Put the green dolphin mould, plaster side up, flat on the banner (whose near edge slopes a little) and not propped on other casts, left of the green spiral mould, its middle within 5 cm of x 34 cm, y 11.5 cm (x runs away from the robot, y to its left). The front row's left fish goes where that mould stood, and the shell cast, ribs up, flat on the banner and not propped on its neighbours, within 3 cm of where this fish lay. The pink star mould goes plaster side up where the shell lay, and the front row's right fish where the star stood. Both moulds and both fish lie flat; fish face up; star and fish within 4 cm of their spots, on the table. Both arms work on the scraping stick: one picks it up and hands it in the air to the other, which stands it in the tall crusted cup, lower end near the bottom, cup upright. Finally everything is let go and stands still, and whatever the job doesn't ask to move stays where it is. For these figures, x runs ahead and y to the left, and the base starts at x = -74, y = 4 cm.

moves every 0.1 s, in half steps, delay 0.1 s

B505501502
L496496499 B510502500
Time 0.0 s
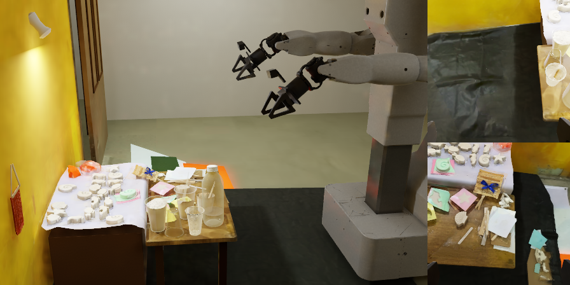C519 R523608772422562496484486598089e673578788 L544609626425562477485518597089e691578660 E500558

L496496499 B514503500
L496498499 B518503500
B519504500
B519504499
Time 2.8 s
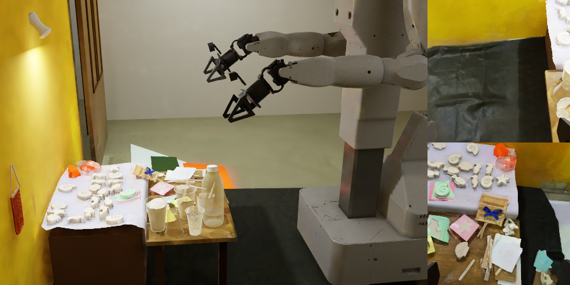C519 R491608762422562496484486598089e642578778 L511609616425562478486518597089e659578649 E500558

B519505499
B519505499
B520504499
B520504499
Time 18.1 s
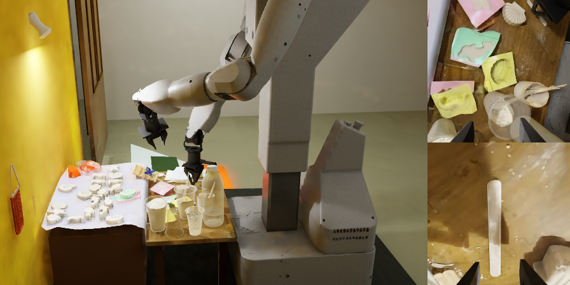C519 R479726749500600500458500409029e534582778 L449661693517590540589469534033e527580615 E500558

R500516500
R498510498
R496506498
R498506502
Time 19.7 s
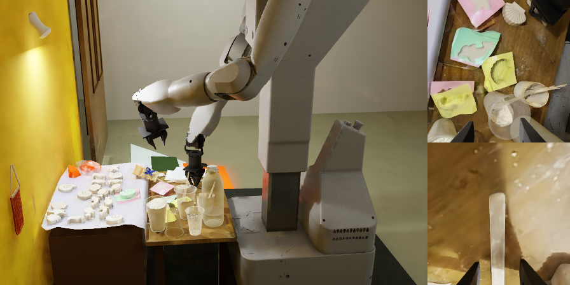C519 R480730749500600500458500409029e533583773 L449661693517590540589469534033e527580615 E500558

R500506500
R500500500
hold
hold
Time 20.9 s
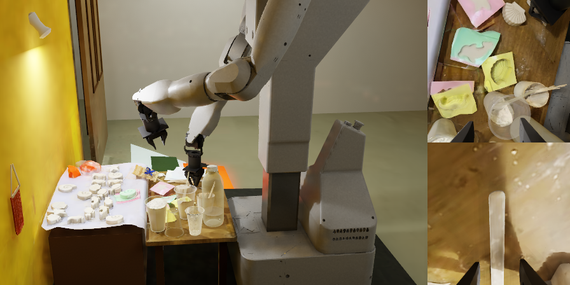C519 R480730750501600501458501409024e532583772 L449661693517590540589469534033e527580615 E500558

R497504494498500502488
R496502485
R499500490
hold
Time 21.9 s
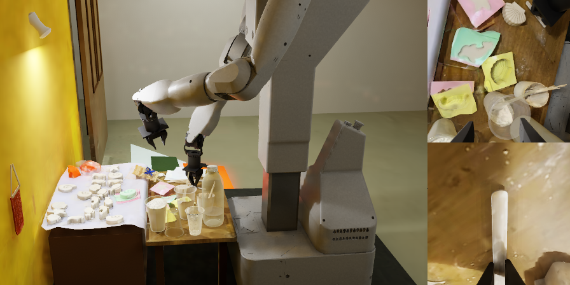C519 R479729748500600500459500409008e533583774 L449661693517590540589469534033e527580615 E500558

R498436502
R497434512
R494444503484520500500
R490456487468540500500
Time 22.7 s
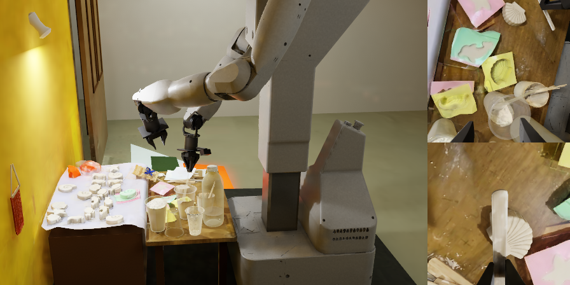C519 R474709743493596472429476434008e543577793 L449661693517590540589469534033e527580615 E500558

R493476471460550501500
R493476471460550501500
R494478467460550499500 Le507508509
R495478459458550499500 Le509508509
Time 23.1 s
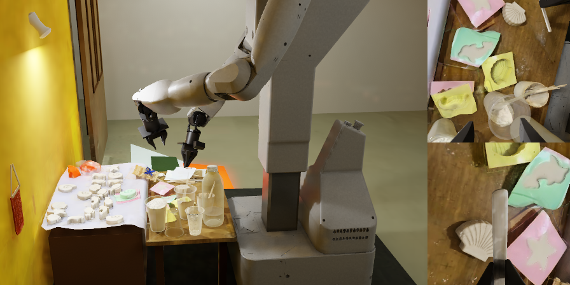C519 R470702740477585452412461473008e552577794 L449661693517590540589469534033e527580615 E500558

R494478453458550501500 L502504502
R494480453458550501500 L507504507
R493482455458550499500 L503502504
R490482452458552499500
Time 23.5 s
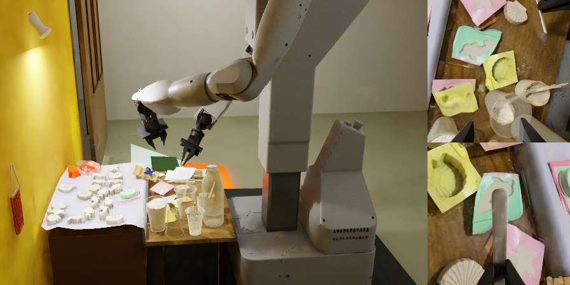C519 R466696732457568441411459518008e560581789 L449661692517590539589469534033e528580616 E500558

R488484452458552501500 L500502520
R488486452458552501500 L501504538
R488486452458552501500 L501502559
R486484452458552501500 L502502567
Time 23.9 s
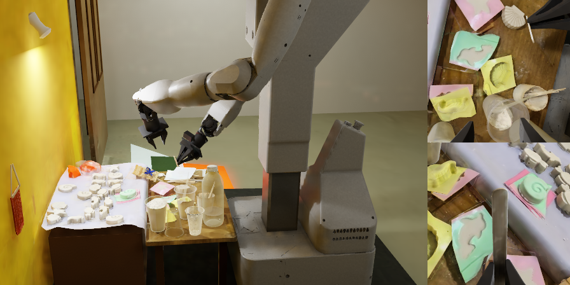C519 R462692726435551444426470560008e568585778 L449661697517590540589469534033e528581619 E500558

R486484450456552501500 L504508567498502502500e499508560
R484484450456552501500 L504512563e500508563
R487488454464544502500 L511526558
R489488460469538502500 L516540548
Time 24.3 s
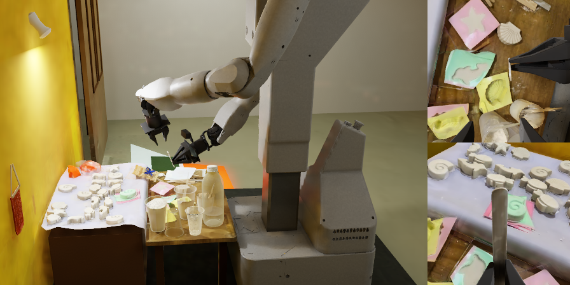C519 R458688719416535458453491588008e574589763 L450663709516591539589470533033e527581630 E500558

R493494477482522500500 L513540526
R497500492494508499500 L511532511
L502518500
R499504508 L498508496
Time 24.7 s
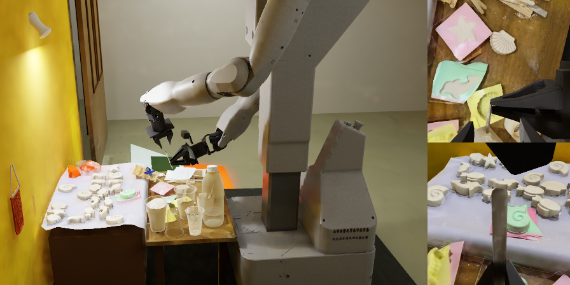C519 R457686713411531466464502593008e576590755 L452669714517591539589469533033e528582636 E500558

R499504506 L497502496
R500502504 L497502496
R498502504 L496502498
R500502502 L496502498
R500502502
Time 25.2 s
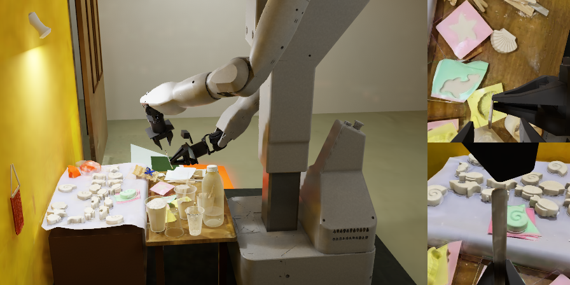C519 R456686714411531466464501593008e576590755 L452669714517591539589469533033e528582637 E500558

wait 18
L500514498
L500526496
L504532497
L508530503
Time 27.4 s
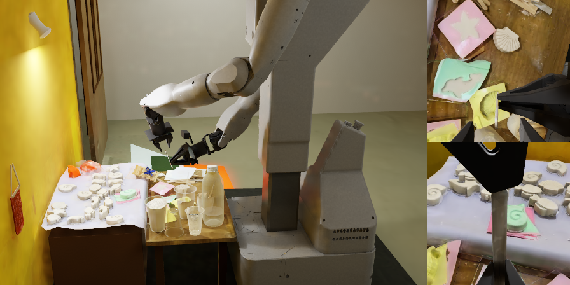C519 R457686714411531466465501594008e576590755 L452672713516591538589470534033e528582637 E500558

L507524507
L509522509
L507514507500500498467
L505506505500500498467
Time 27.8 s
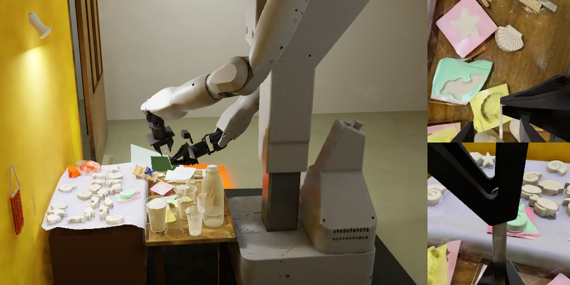C519 R457686714411531466465501594008e576590755 L453676713516591538589470534027e527582640 E500558

L503502504502500500480
hold
L500504500
hold
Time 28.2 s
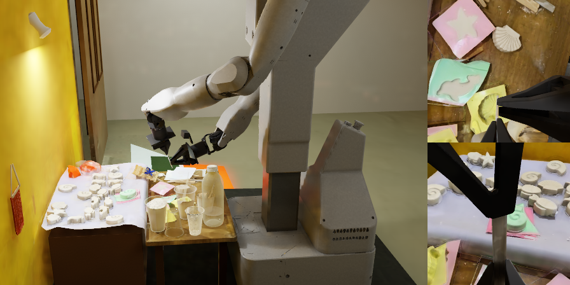C519 R456686715411531466465501594008e576590755 L453677714517591539589469533001e528582640 E500558

hold
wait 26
R500504500500500500522
R500504500500500500522
R500504500500500500514
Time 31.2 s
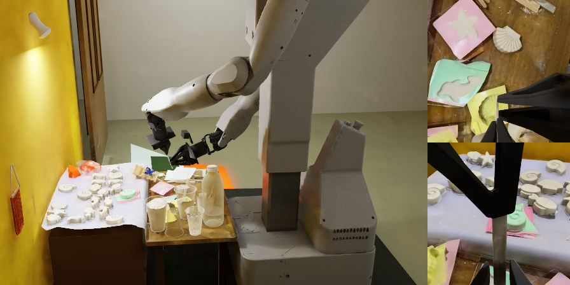C519 R457686715411531466465501594021e576590755 L453677714516591539589470533001e528582640 E500558

hold
hold
hold
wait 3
R525494509507492495519 L493474491500494504500
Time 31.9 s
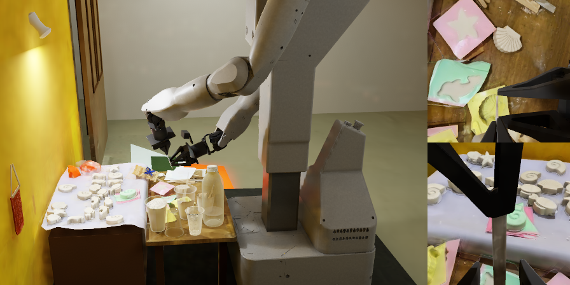C519 R457687715411531466465501594029e577590756 L453677714516591539589470533001e528582639 E500558

R550484518514486488519 L484446482497490510500
R553468545523478479512 L496454433496486518500
R542462566527474473500 L516482385496482520500
R518468553518482484500 L528510403495486511500
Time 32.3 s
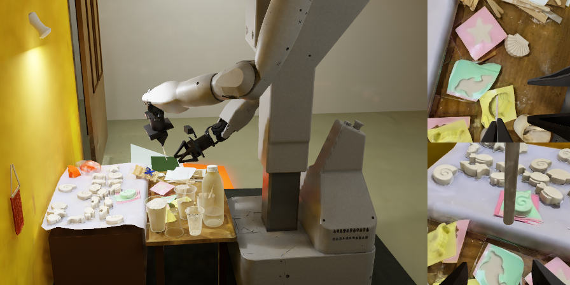C519 R465683718420545460454497589047e584586765 L449665709505592540589478540001e534584631 E500558

R481458554515484490500 L543528390495486509500e587524432
R464450552518480484500 L540520386496486514500
R455434553521474480500 L543510376498484518500
R446432576524478481500 L552526357494484515500
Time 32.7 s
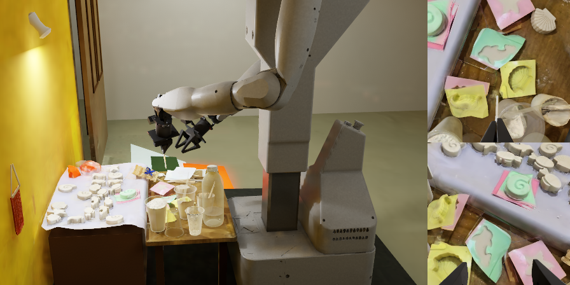C519 R464675726433560456441494580047e584581782 L454666688490592537586489550001e550588617 E500558

R442432578524478483500 L565532361494482513500
R449434568522476483500 L575528376498480514500e631498451
R450436566522476481500 L597526395506468503500e646498479
R449436568524476481500 L616530403513456493500e655496503
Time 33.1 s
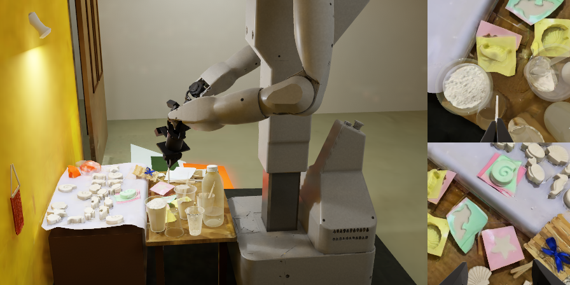C519 R455663740451575457428492568047e573574798 L462670661476592532579499561001e571588605 E500558

R445432568524476483500 L618552422508456483500e627498517
R443432570524476483500 L617574430501458476500e599500528
R443432572524478483500 L589576462497474475500e553504531
R443432572524478483500 L554562503496494481500
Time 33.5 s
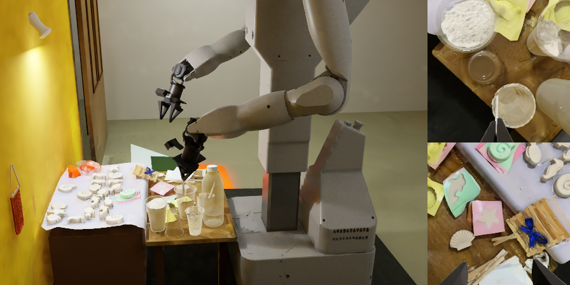C519 R448651752471588462416496554047e558565812 L478678647477593528562492578001e587587606 E500558

R443432570524478485500 L510526519499502492500
R443432568524478485500 L483498508
R453448557520484488500 L486496500
R460458543513490492500 L496502498
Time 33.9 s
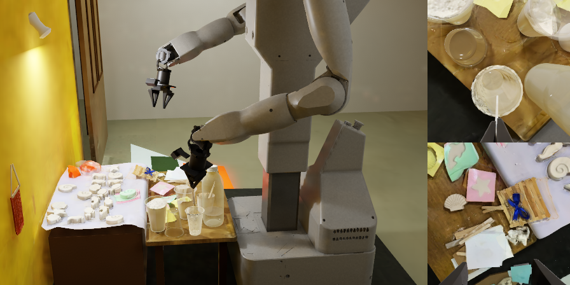C519 R440640762488595471408500539047e542555819 L482683649482595527560489579001e589588609 E500558

R473478523506496499500 L502504498
R489494509 L502504500
R504508502 L502504500
R506508501 L500504500
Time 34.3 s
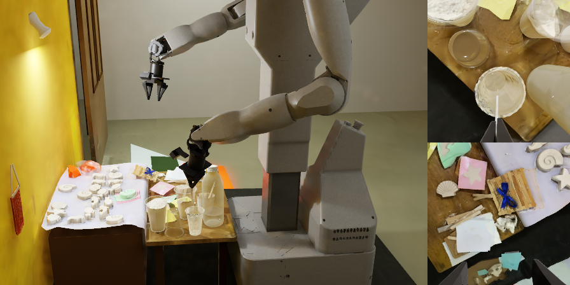C519 R435635766490596475407500536047e536551821 L482683648482595527560489579001e588588609 E500558

R502506500
R500504500
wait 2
L504526502
L505552505
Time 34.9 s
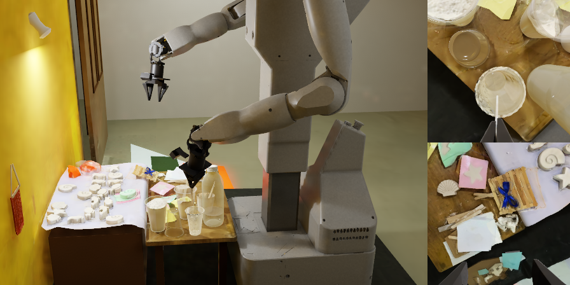C519 R436636766490596475407500536047e536552821 L482683648482595527560489579001e588588610 E500558

L507576507
L506580513
L500578514
L499576512
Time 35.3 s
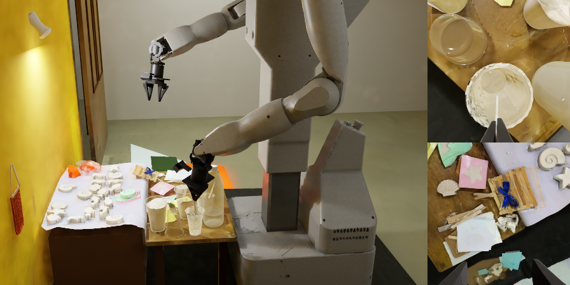C519 R436636766490596475407500536047e536552821 L484697649482595527560489579001e585589614 E500558

L497562510
L497546510
L495534507
L495528505
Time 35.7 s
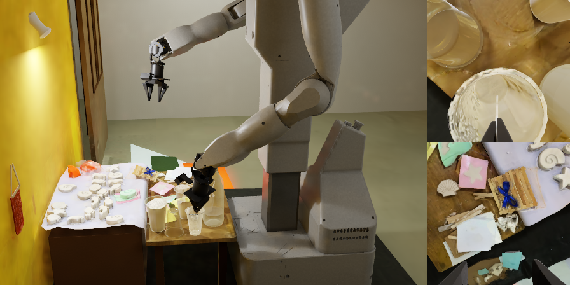C519 R436636766490596475407500536047e536552821 L485709650483595527560489579001e580591619 E500558

L496516503500500502514
L496506503500500502511
L498502502500500502508
L498502502
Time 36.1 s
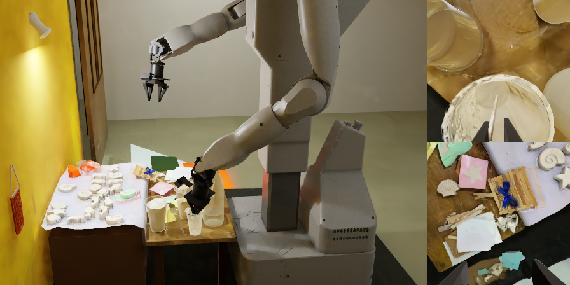C519 R436636766490596475407500536047e536552821 L485711650482595526560489579011e578591620 E500558

L500502502
L500502502
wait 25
L498474498
L497444496
L489404491502508502500
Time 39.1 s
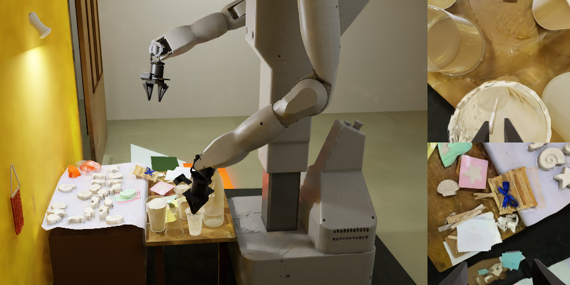C519 R436636766490596475407500536047e536552821 L483707651481595526560490579011e579591619 E500558

L490386481504518502500
L475380477507532509500
L464386479510542513500
L454410494504550515513
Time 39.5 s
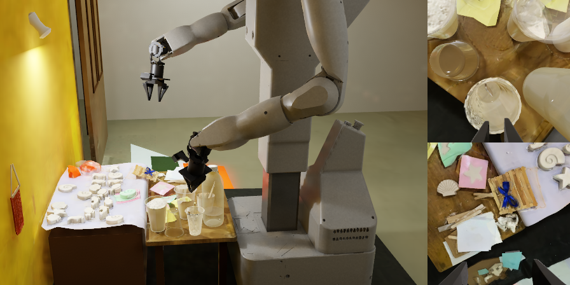C519 R436636766490596475407500536047e536552821 L481685652483592535572487568011e583588606 E500558

L451430502496552514513
L449446522491554511522
L462468517493536507515
L460472517491536507508
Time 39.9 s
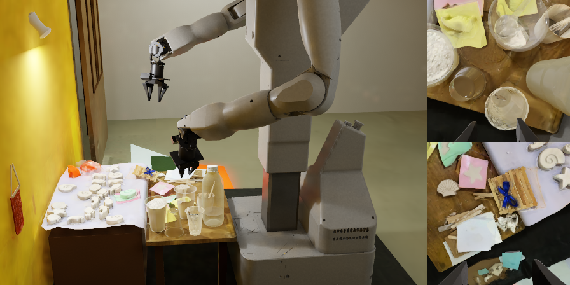C519 R436636766490596475407500536047e536552821 L475673655491592539592493538032e573584593 E500558

L473482509493526505500
L477486525491536505500
L470486516493526505500
L468482532491538505500
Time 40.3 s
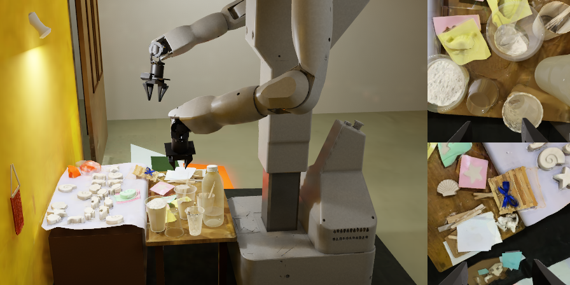C519 R436636766490596475407500536047e536552821 L471670660496593536599498516036e563582591 E500558

L465482522495528507500
L459478535491540507514
L452476544489550509514
L467484536491540505509
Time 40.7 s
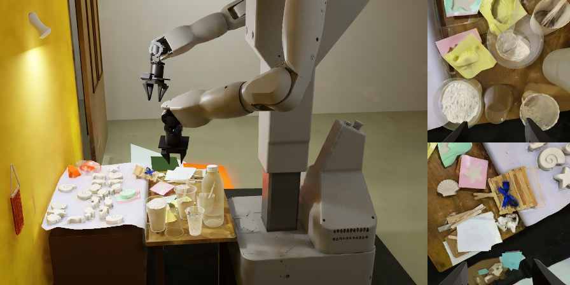C519 R436636766490596475407500536047e536552821 L467667666502595531600501490045e551581591 E500558

L446470546493542509515
L449472552489556511514
L448474558485566510508
L437462573489564511500
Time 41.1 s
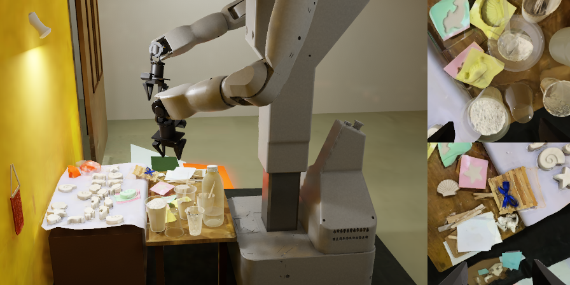C519 R436636766490596475407500536047e536552821 L462664675508597522589503455062e536578596 E500558

L435458573488564513514
L439462569486564512514
L446468564487564510522
L446468566487564510515
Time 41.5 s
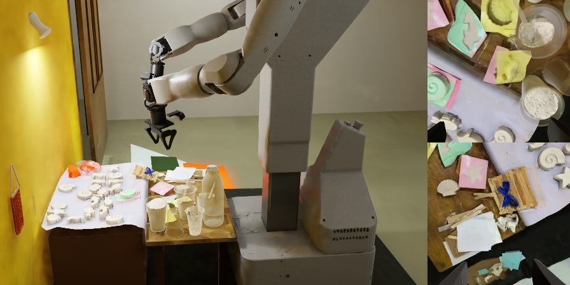C519 R436636766490596475407500536047e536552821 L452658688508599510558503419078e519573607 E500558

L445466568487566510509
L445466568487564510500
L457484569489550509500
L469500569491538507500
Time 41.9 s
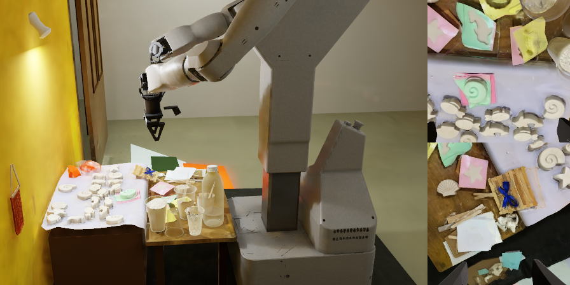C519 R436636766490596475407500536047e536552821 L443653701504600498517497401089e507567620 E500558

L487514553496520503500
L506524537
L504518513
L500512496
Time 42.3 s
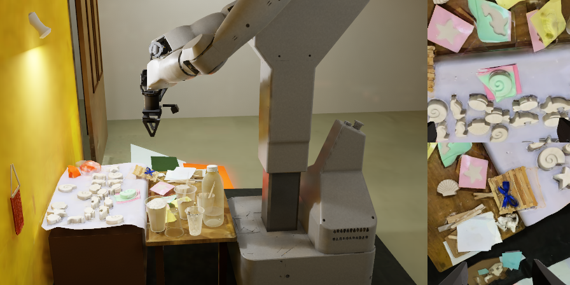C519 R436636767490596475407500536047e536552821 L441654711501600495503495400089e502565631 E500558

L501508494
L499506494
L499504496
L499504496
L499504496
L500504498
L500504498
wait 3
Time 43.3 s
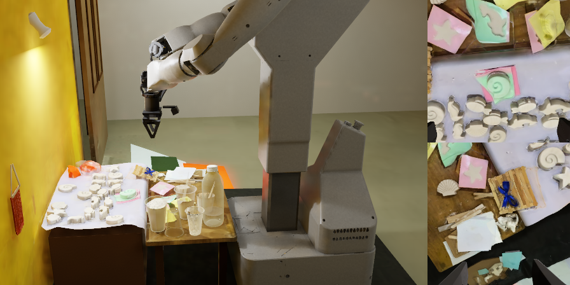C519 R436636767490596475407500536047e536552821 L441655711501600495504495400089e503566631 E500558

R500516502e500516500 L500516500e500518498
R500530502e500530500 L500530500e500532498
R500542500e500540500 L500542500e500542498
R500544500e498544500 L500544500e500544498
R502546502e500544500 L502544500e500546498
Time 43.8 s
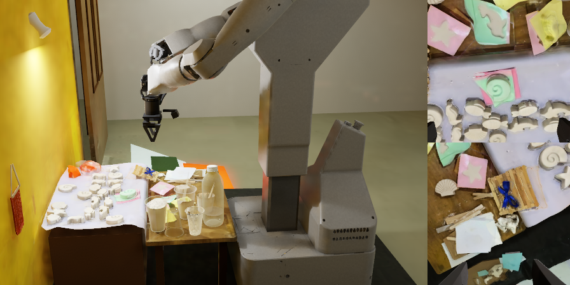C519 R436640767490596475407500536047e537556821 L441660710501600495504495400089e503570631 E500558

R500544502e500544500 L500544502e500546498
R500544502e498544500 L500546500e500546500
R500544502e498544500 L500546502e500546500
R500544502e500544500 L502544502e500546500
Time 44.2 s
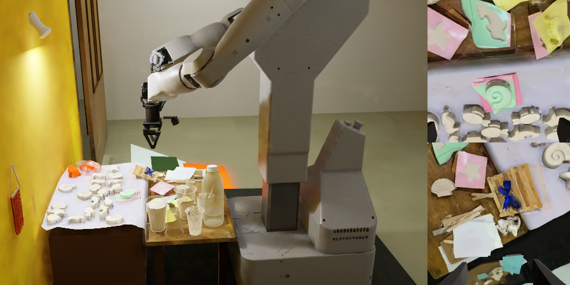C519 R436647766490596475407500536047e537563821 L441667710501600495504495400089e503577631 E500558

R500546502e498546500 L501544504e500546500
R500544502e498546500 L502544502e500546500
R500544502e498544500 L500544502e500546500
R500546502e498544500 L500544502e500544500
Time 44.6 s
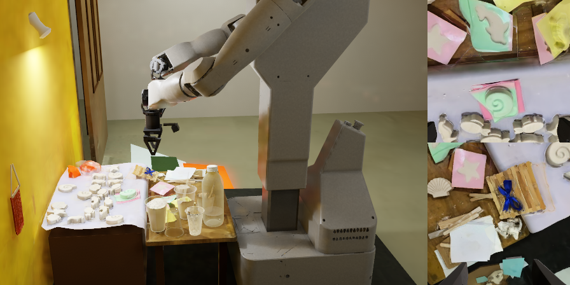C519 R436654766490596475407500536047e537570821 L441674710501600495504495400089e503584631 E500558

R500544502e498546500 L502546502e500546500
R500544502e498546500 L502544502e500546500
R500546502e498546500 L500544502e500546500
R500546502e498544500 L500546502e500546500
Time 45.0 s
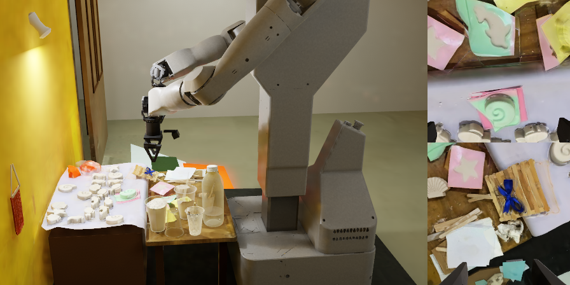C519 R436661767490596475407500536047e537577821 L441681710501600495504495400089e503591631 E500558

R500544500e498544500 L500546502e500546500
R500544502e500544500 L500544504e500544500
R500544502e500546500 L501544504e500544500
R500544502e500544500 L500544502e500544500
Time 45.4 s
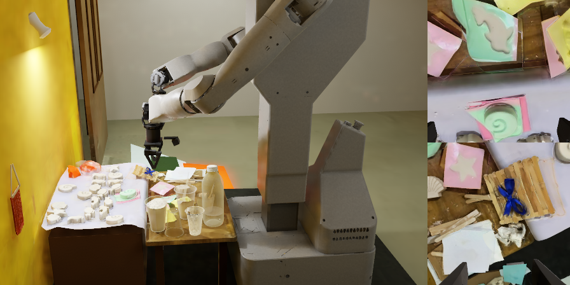C519 R436668766490596475407500536047e537584821 L441688710501600495504494400089e503598631 E500558

R500544500e498544500 L500542502e500544500
R500544502e498544500 L500544502e500546500
R500544502e498546500 L501544504e500546500
R500544502e500546500 L501544504e500546500
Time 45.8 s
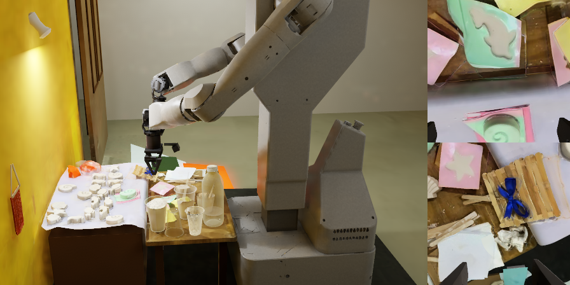C519 R436675766490596475407500536047e537591821 L441695710501600494504494400089e503604631 E500558

R500544502e498546500 L501544504e500546500
R500544502e498544500 L500544502e500546500
R500546502e498544500 L500544502e500546500
R500544502e498544500 L502544502e500546500
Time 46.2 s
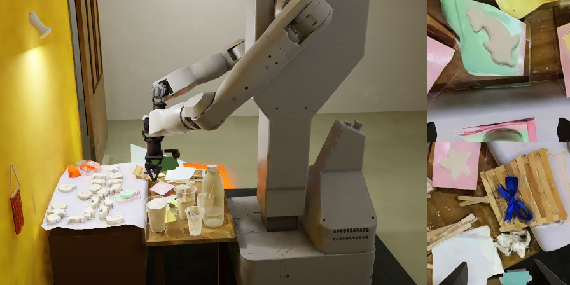C519 R436682767490596475407500536047e537598821 L441702710501600494504494400089e503612631 E500558

R500544502e498544500 L502546502e500546500
R500544502e500546500 L502546502e500546500
R500532502e498534500 L500534502e500534500
R500522500e498522500 L500520502e500522500
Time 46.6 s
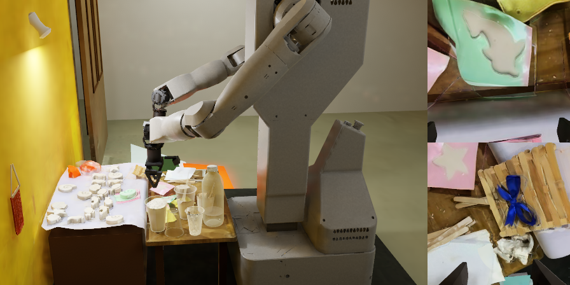C519 R436689767490596475407500536047e537604821 L441709710501600494504494400089e503618631 E500558

R500512500e498512500 L500510502e500512500
R500508500e498510500 L500508502e500510498
R500508500e498510502 L500508504e498510498
R500508500e498510502 L501506504e498512498
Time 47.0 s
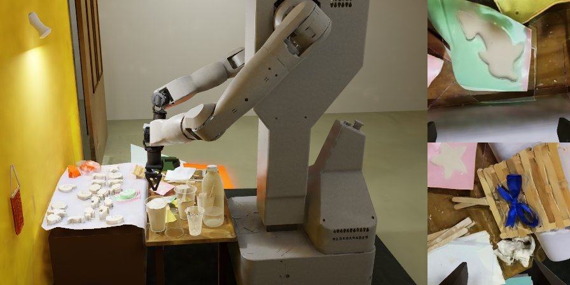C519 R436691767490596475407500537047e537606821 L441711709501600494504494400089e503620631 E500558

R498508502e498512504 L501506506e499514496
R498508500e498512504 L501506506e497514496
R500510502e500512502 L499508506e496514498
R502508502e500508502 L498508502e498510498
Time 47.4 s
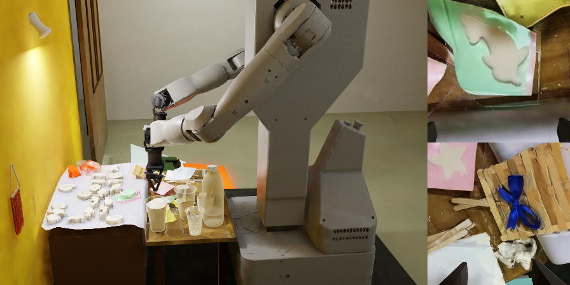C519 R436693766490596475407500536047e537608821 L442712710501600494504494400089e503621631 E500558

R502506502e500508502 L500506502e498510498
R498506502e498508502 L500506502e498510498
R498506502e498510502 L500506504e498512498
R498506504e498510504 L500506504e497512496
